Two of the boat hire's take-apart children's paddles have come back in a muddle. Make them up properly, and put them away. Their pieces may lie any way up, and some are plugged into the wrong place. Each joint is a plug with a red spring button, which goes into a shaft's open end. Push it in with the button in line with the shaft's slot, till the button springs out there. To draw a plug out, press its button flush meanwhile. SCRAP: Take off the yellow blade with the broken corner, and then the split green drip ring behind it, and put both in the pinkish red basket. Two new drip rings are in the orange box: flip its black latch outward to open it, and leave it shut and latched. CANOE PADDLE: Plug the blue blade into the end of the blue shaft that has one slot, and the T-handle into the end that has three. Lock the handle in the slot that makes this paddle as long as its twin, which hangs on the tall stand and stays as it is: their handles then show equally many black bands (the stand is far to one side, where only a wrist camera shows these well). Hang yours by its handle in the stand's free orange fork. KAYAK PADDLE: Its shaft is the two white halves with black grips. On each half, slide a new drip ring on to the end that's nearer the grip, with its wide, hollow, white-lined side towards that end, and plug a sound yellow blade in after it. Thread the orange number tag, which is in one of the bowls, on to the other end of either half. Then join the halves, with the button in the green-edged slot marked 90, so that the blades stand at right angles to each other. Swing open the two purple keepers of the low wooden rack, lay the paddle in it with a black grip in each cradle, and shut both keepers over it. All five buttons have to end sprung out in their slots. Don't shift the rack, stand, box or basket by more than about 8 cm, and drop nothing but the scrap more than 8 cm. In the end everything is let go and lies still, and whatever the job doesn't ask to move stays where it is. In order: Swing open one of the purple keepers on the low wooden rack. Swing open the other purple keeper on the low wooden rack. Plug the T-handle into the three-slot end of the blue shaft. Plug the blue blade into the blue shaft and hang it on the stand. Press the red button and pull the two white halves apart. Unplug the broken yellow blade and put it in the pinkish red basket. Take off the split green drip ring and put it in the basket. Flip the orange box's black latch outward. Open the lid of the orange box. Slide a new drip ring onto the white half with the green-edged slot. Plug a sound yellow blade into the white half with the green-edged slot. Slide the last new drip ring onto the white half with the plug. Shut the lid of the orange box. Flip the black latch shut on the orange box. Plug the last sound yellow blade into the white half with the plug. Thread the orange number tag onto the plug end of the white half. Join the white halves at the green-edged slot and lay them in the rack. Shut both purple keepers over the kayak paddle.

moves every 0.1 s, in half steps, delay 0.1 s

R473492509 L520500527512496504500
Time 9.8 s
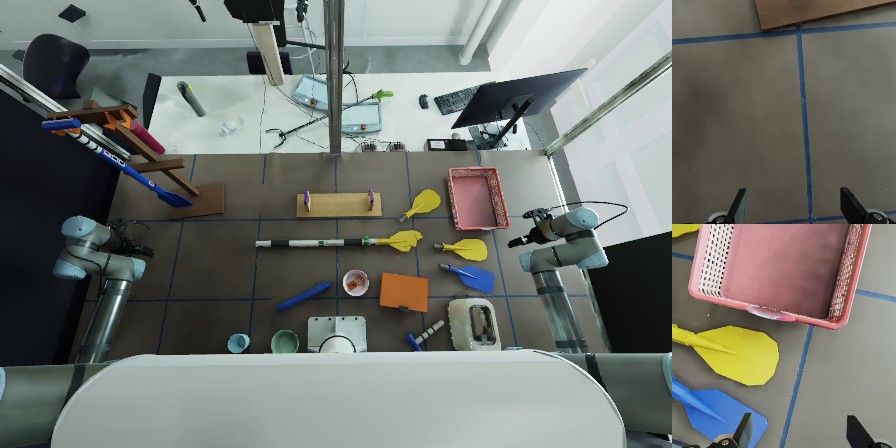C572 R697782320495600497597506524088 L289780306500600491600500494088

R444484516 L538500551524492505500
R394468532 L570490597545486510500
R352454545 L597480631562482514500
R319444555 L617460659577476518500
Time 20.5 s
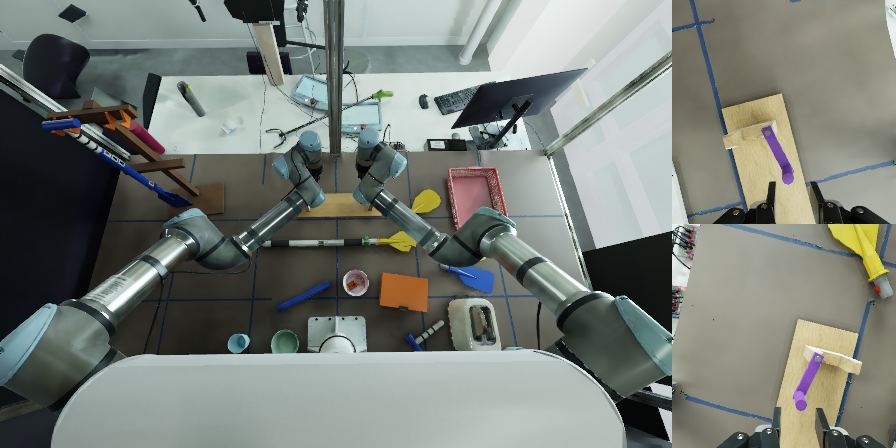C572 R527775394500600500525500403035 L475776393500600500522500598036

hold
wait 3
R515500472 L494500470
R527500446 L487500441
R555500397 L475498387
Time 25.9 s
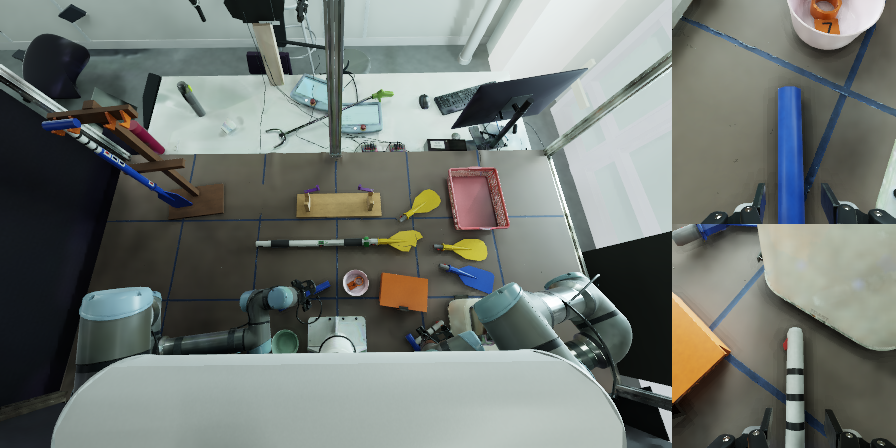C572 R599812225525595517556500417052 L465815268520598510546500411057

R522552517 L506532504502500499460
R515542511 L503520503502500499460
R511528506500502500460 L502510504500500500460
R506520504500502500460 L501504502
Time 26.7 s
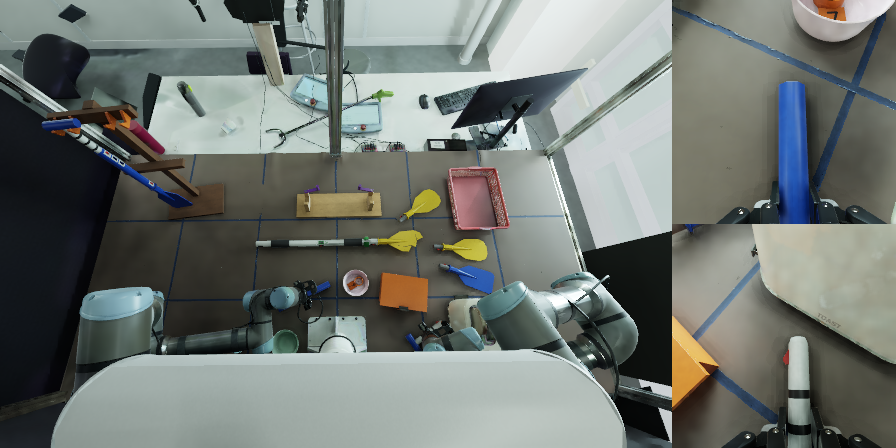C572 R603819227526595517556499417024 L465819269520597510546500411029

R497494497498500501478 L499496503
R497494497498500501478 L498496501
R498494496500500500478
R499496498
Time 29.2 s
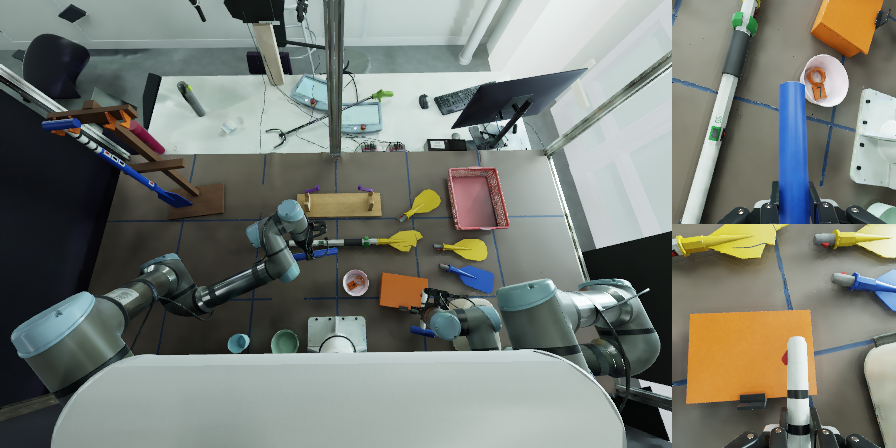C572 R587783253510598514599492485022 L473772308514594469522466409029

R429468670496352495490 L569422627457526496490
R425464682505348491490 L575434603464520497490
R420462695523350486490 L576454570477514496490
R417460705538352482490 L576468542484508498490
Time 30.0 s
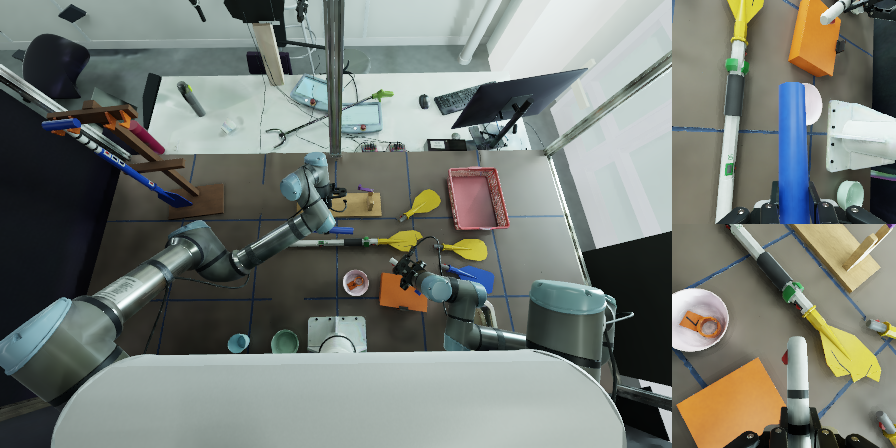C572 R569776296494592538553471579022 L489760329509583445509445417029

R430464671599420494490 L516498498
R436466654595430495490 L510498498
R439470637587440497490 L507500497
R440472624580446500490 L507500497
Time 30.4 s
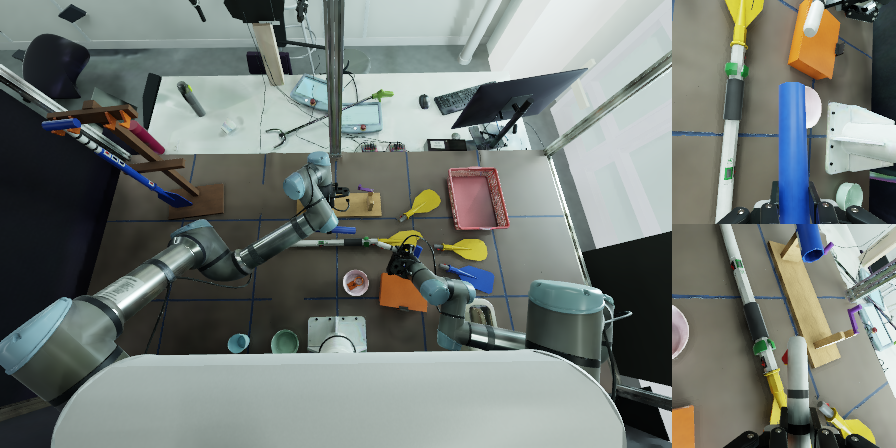C572 R561772314479574565528441576022 L491760329509583445509445417029

R430472598563458500490 L506500498
R422474578550468501490 L504500498
R422478552532480500490
R422482532522488500490
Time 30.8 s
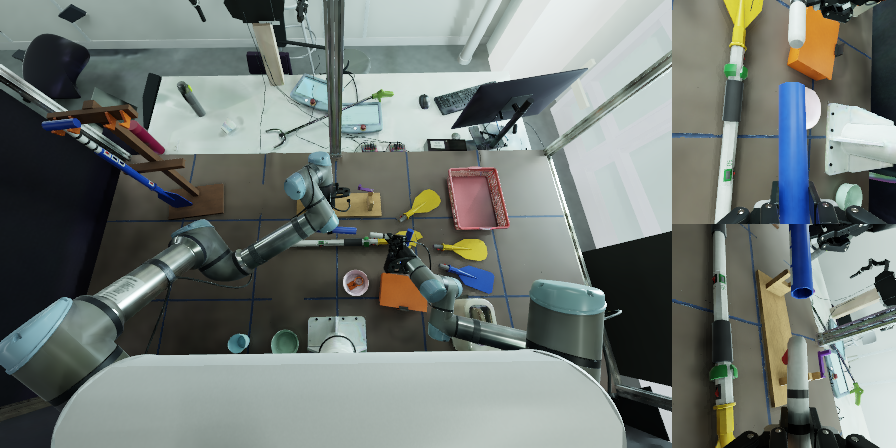C572 R552769326465553577515422561022 L491760328509583445509444417029

R437486519511494500490
R450490510506496500490
R467494505
R481498501
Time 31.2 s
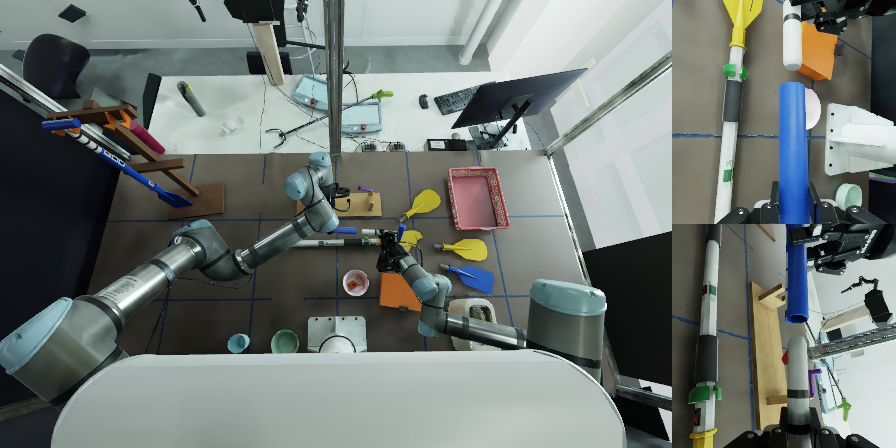C572 R544767329462548579513418556022 L491760328509583445509444417029

R490500502
R496502502
hold
hold
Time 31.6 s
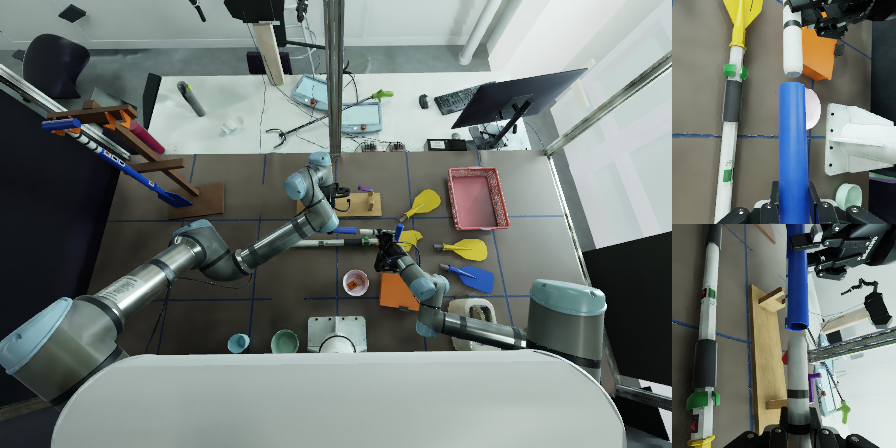C572 R543767329462548579513418556022 L491760328509583445509444417029

hold
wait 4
R490498502496502502490
R481496501493502503490
R473496502493502503490
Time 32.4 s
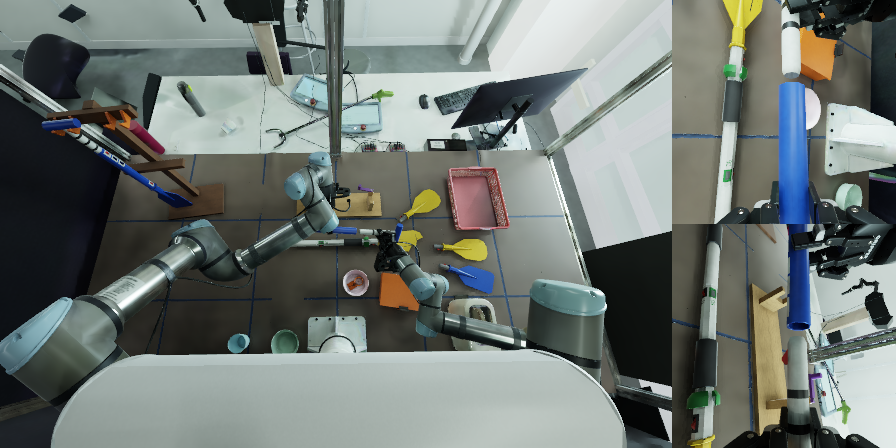C572 R542767330462548579512418556022 L491760328509583445509444417029

R468492500494502502490
R461490501
R459490500
R448490500
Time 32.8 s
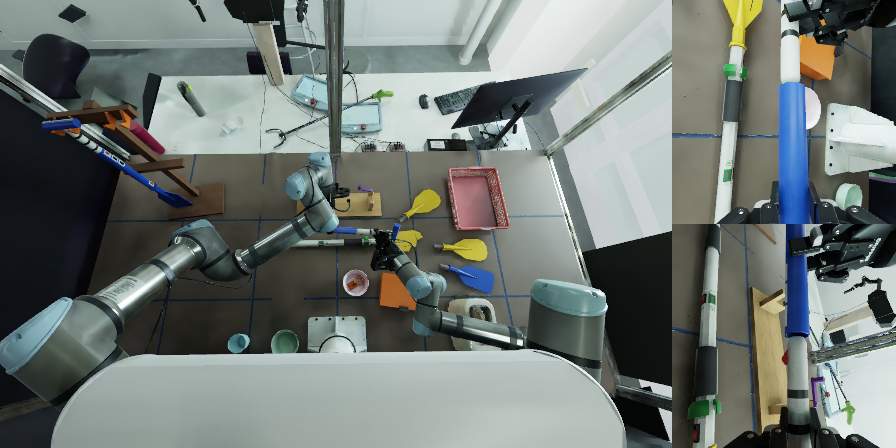C572 R538767330462550578514420558022 L491760328509583445509444417029

R441490498
R439490499
R439492499
R450492499
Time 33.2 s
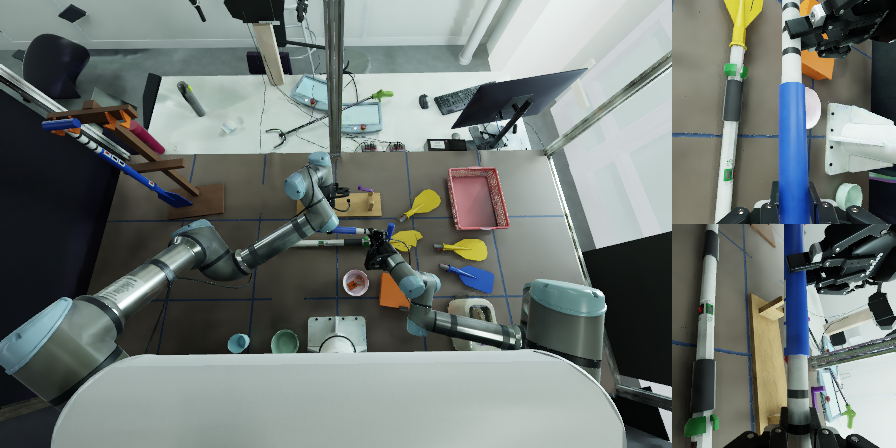C572 R532765330463550578514420558022 L491760329509583445509444417029

R459494500
R473496498
R482498499
R491500499
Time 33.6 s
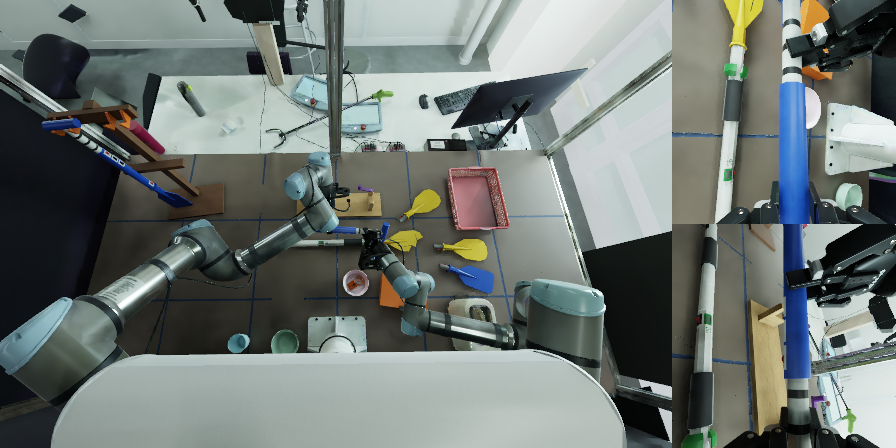C572 R527764330462550578514420558022 L491760329509583445509444417029

R495500498
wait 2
R506502500
R516504498
R519504499
R523504499
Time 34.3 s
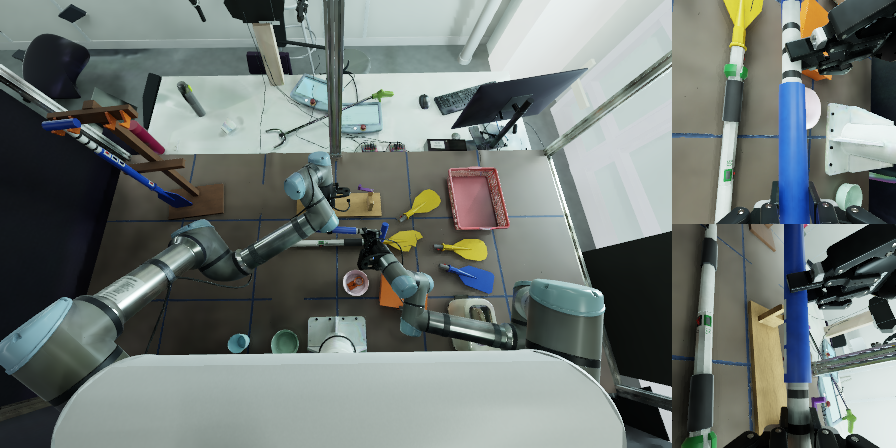C572 R527765330463550578514420558022 L491760329509583445509444417029

R517502499
R513500501
R510500503
R508500503
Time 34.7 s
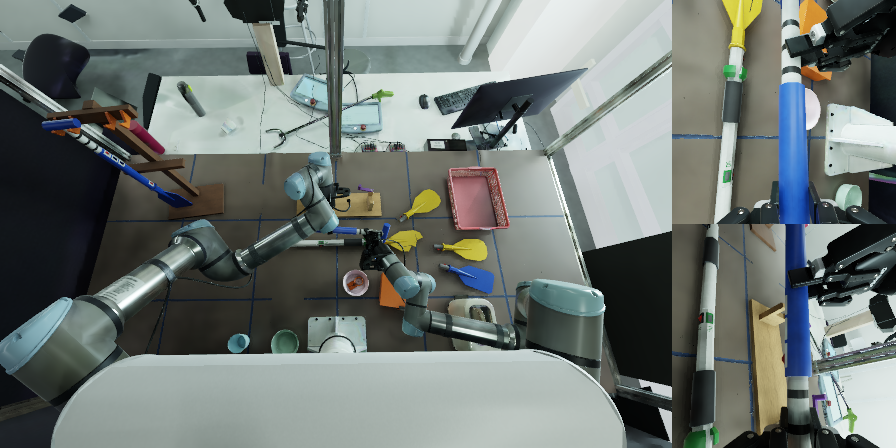C572 R529765329462550578514420558022 L492760328510583445509444418029

R508500503
R508500503
R508500503
R508500503
R501498502500500500521
R493498503500500500521
R494496500500500500521
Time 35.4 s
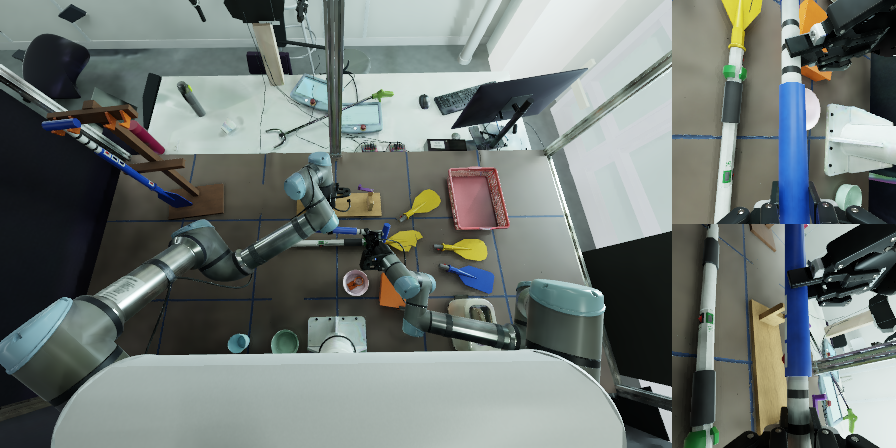C572 R529765329462550578514420558022 L492760328510583445509444418029

R494496500500500500521
R508482477500500500518
R522468454
R561454427487498501500
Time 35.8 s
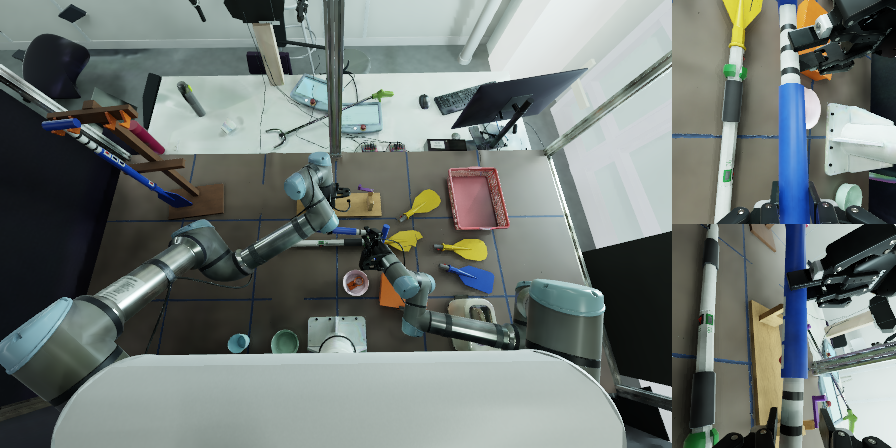C572 R528764328462550578514420558043 L491760328509583445509444417029

R598446408472494501500
R641464423442490502500
R676484443419484503500
R699502468402482503500
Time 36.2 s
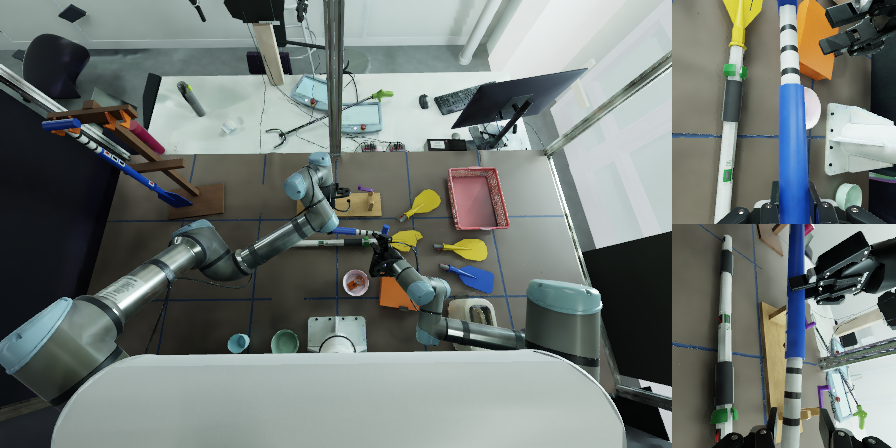C572 R538760320460558571513427567043 L491760328509583445509444417029

R663506481417486504500
R673512485411484504500
R687518493413484503500 L493502499504482498490
R707528499411484504500 L485504500506462498490
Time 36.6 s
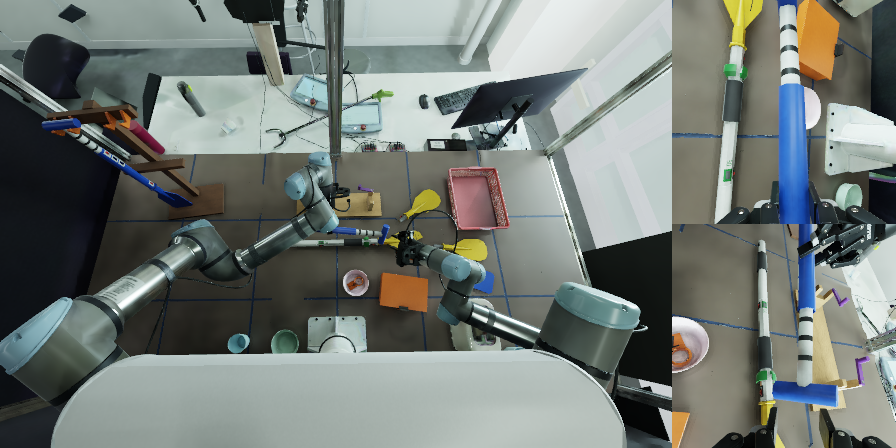C572 R558761318455579543508456589043 L491760329509583445509444417029

R721538507421486507500 L474508500508438494490
R730542512431488507500 L465510499511420491490
R730550518449492508500 L456510499513404488490
R729558521464494508500 L454508497513398488490
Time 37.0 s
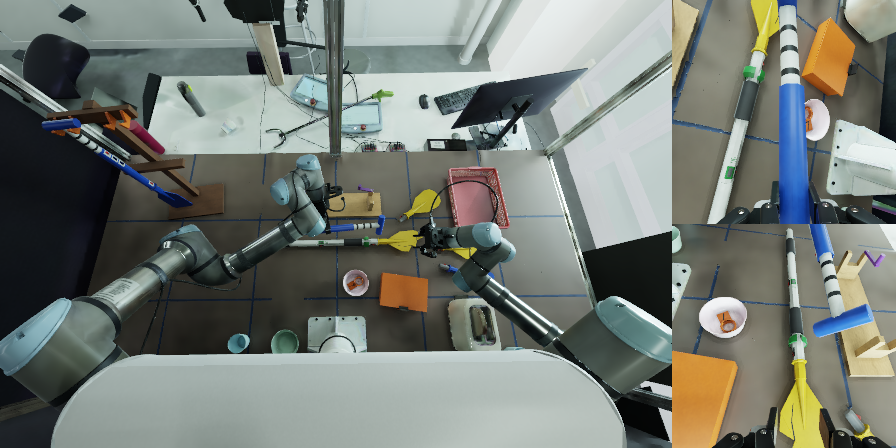C572 R587767319452588509502491600043 L488762329524585454530448420029

R674546518479496506500 L459504495508412488490
R672552518487498505500 L455504495509402485490
R674558519493500505500 L451506496510394483490
R688574511498504505500 L445506499511384478490
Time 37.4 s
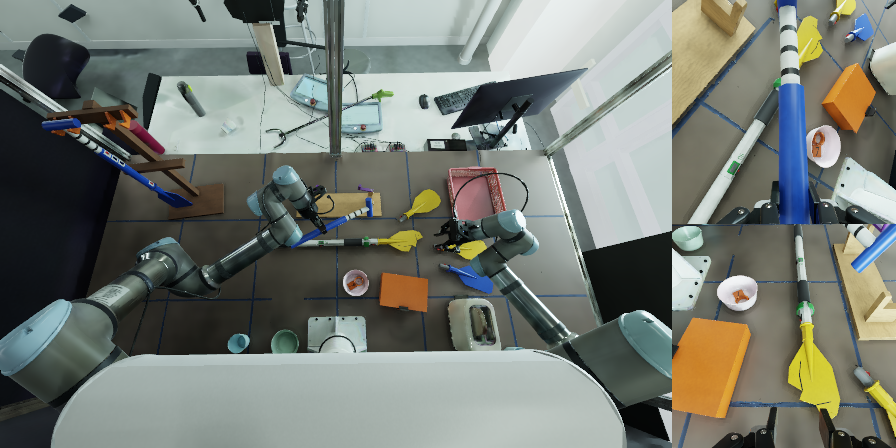C572 R609773321450587500500500600043 L483763330541586470555450433029

R702586502500508506500 L443508498512376476490
R695602470501516508500 L443508498512370471490
R686614441502524510500 L441506498512366467490
R648622398501534513509 L439504499513366462490
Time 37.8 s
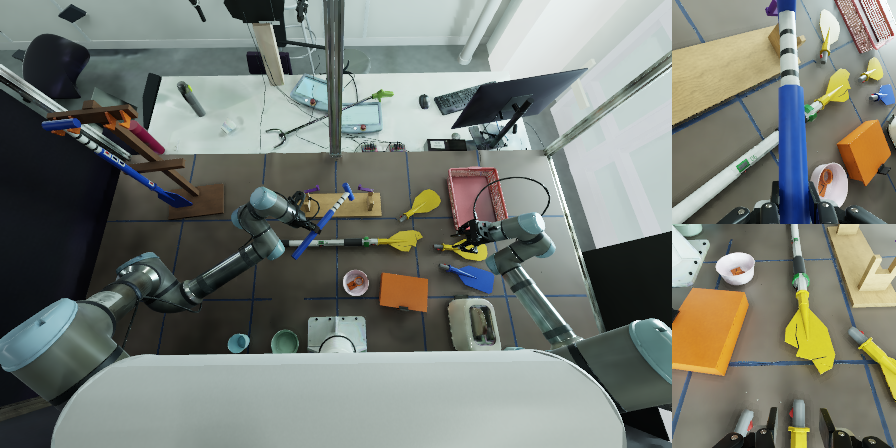C572 R629783322448585502503500600043 L477765330554584495575449457029

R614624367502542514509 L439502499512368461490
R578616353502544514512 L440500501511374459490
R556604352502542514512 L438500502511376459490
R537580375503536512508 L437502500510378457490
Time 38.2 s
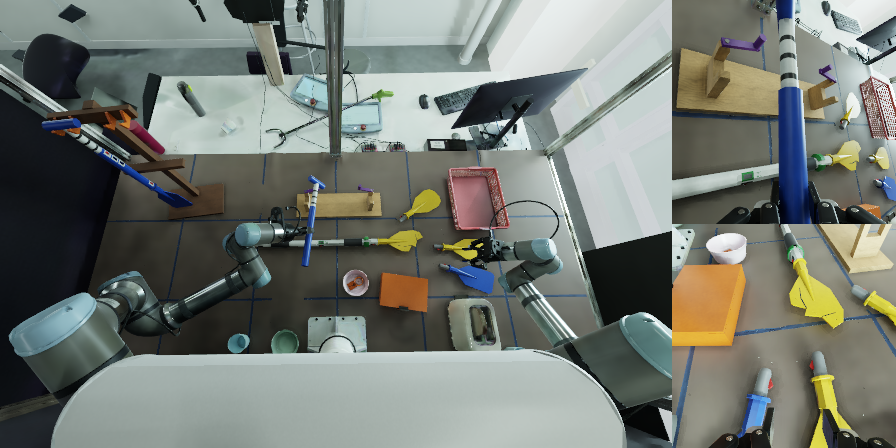C572 R645800306445583512521500598051 L469767331558573536578437503029

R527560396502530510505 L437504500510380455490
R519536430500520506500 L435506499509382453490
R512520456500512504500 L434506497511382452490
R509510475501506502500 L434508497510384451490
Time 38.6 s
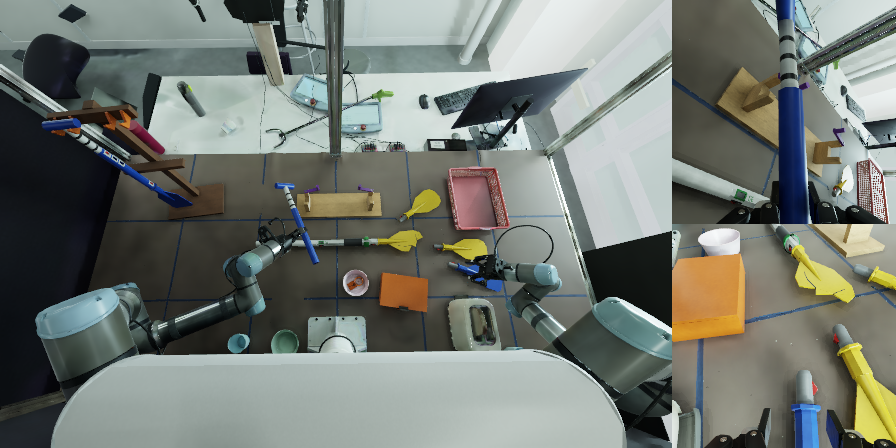C572 R647806296444580518531500595056 L462768332546564562559426532029

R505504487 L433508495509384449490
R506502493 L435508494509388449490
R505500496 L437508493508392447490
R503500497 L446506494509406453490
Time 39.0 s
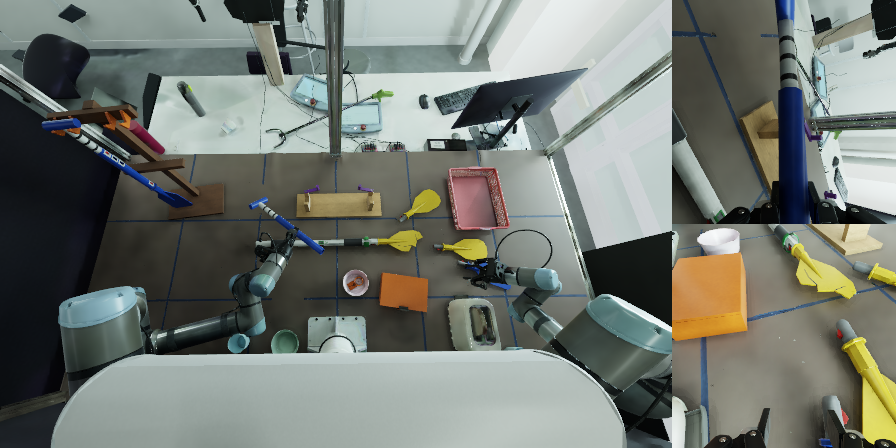C572 R648807293443580520533500594056 L453770332519553582517416551029

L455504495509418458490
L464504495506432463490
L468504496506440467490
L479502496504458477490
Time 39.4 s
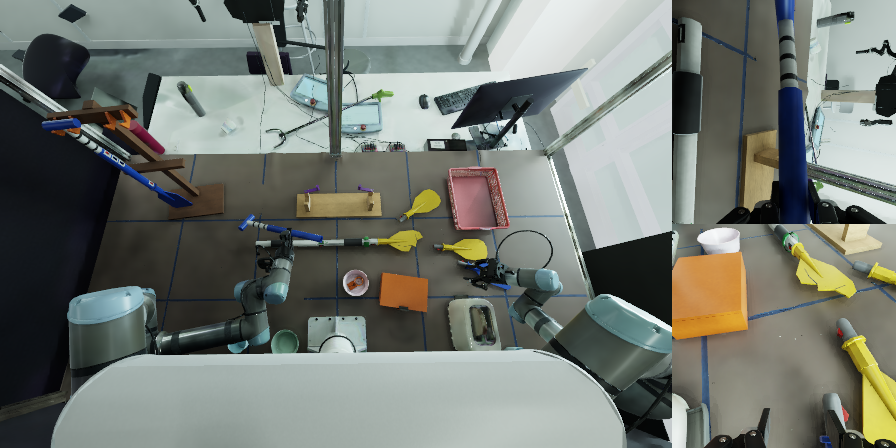C572 R648807293444580520533500594056 L447770332499549587485414549029

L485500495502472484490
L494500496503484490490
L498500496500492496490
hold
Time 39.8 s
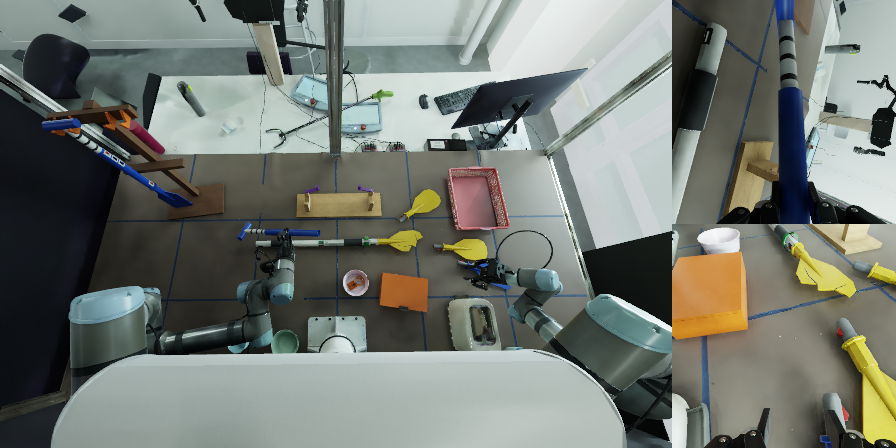C572 R648807293444580520533500594056 L445770332492549587474415545029

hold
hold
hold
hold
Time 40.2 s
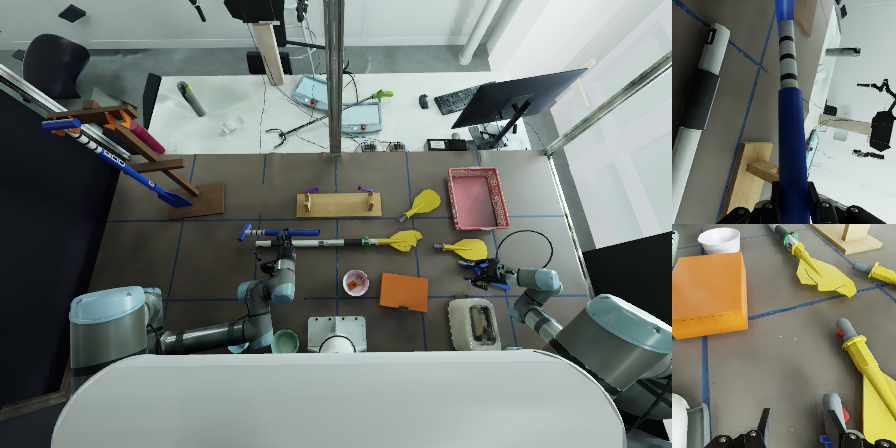C572 R648807293444580520533500594056 L445770331491549587473415545029

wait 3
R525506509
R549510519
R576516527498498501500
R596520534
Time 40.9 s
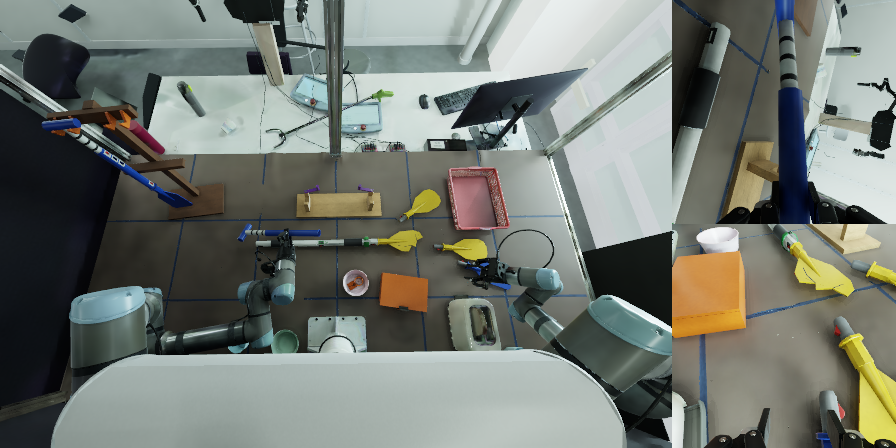C572 R650808294443580520533500594056 L446770331491549587473415545029

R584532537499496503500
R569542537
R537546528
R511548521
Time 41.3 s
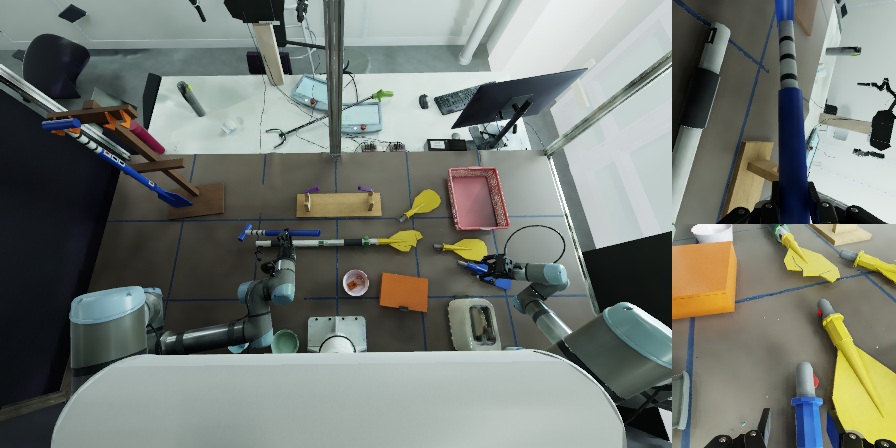C572 R661812299443580519532501595056 L446770331491549587473415545029

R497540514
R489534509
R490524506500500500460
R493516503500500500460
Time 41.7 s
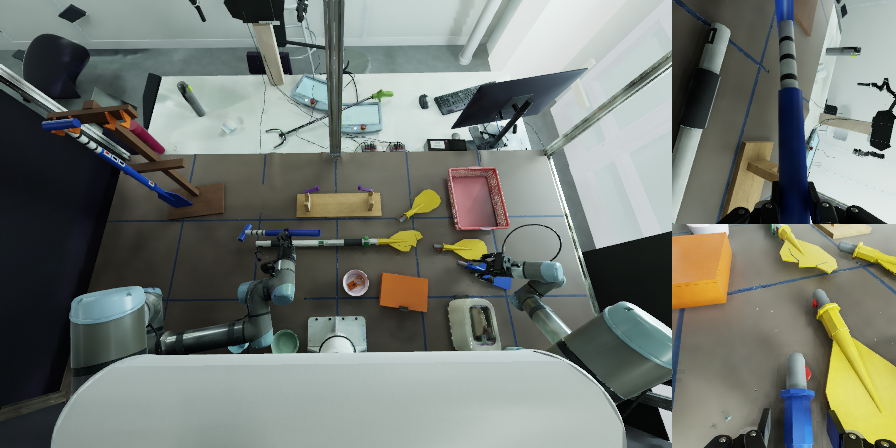C572 R660816301442579519531501595056 L446770331491549587473415545029

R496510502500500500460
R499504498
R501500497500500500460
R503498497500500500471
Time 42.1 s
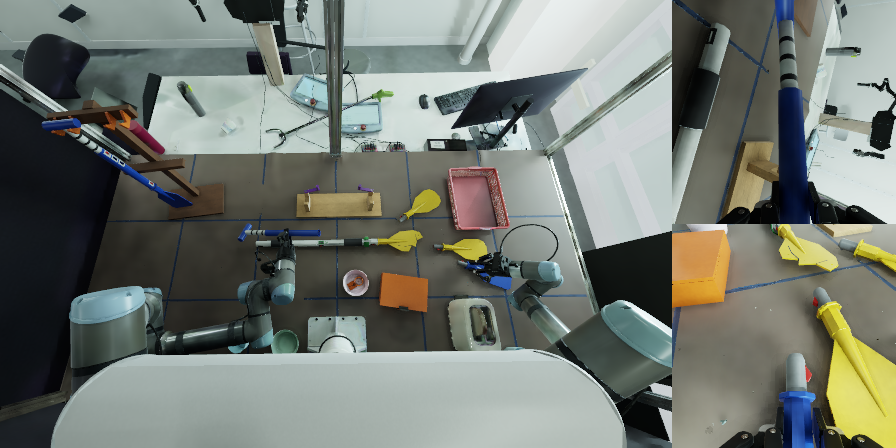C572 R660817301442579519531500595028 L446770331491549587473415545029

R503498497500500500473
R503498497500500500473
R503498497500500500473
R503498497
R504498498
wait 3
R499472509
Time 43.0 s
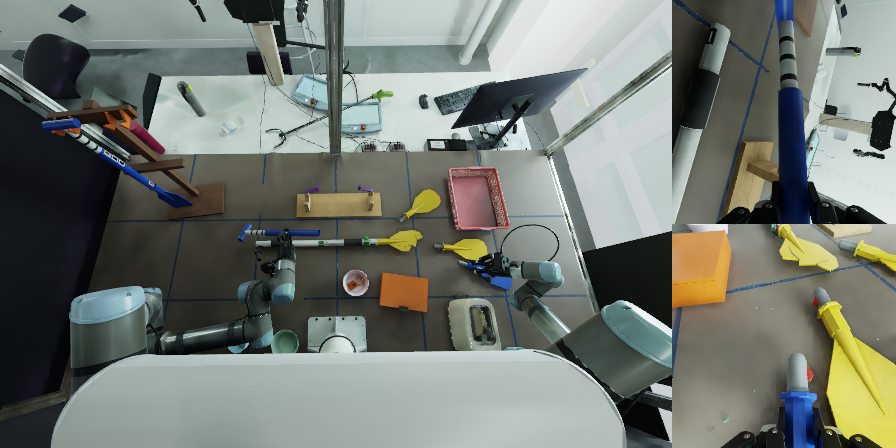C572 R660817301442579519531500595027 L445770331491549587473415545029

R499444518
R490400549
R481366579
R466344607
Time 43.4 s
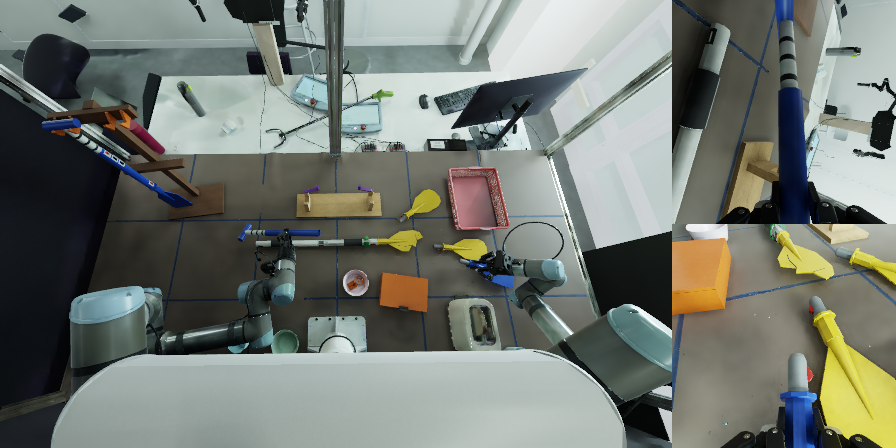C572 R660809304442579519531500595027 L445770331491549587473415545029

R455330627
R418332627497498497490
R387336620491496495490
R348360593486494493490
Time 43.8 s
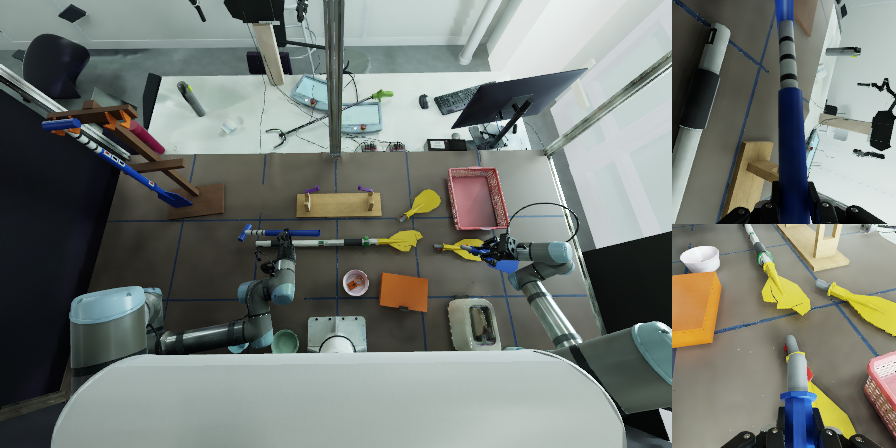C572 R653790319443580518531501595027 L446770331491549587473415545029

R316380569483492490490
R292402542480490489490
R277420525478488488490
R267432511475486486490
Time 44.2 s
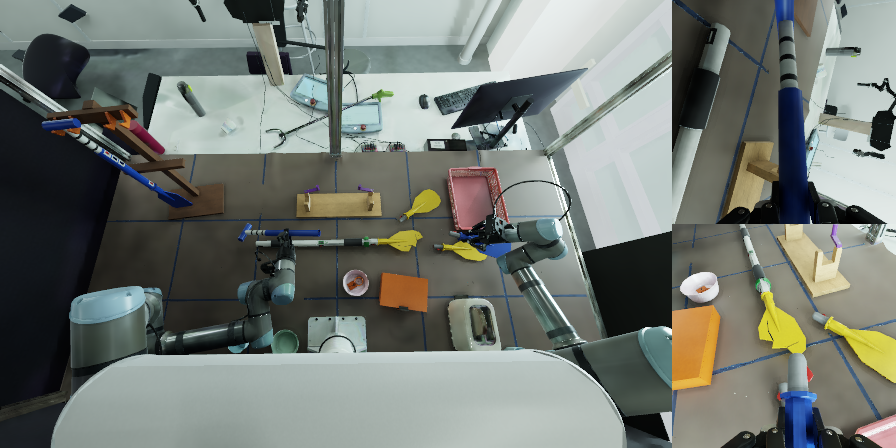C572 R631776327446583510528507596027 L446770331491549587473415545029

R264440504475486486490
R260442501474486485490
R260444499474486485490
R260444499474486485490
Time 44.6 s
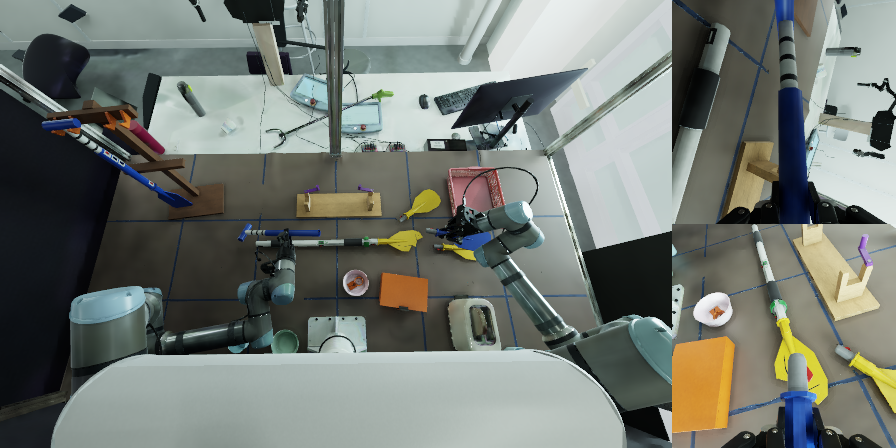C572 R607770328450587499524514596027 L446770331491549587473415545029

R262446498474486485490
R262444498474486485490
R261444496474488485490
R261444496475488486490
